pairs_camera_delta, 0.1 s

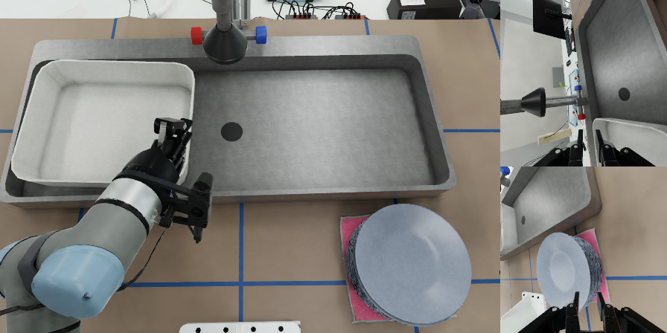R 502 214 620, -58 19 79, 79 36 49, 32. L -114 -63 564, 21 -61 77, -14 76 64, 22. Camera 801, 2 -35 -94

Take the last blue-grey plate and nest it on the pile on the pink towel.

R: position x=+25 y=-13 z=-50 rotation rx=+0.6 ry=-0.7 rz=+0.6 grip=-1 | L: position x=+0 y=+0 z=+0 grip=+1
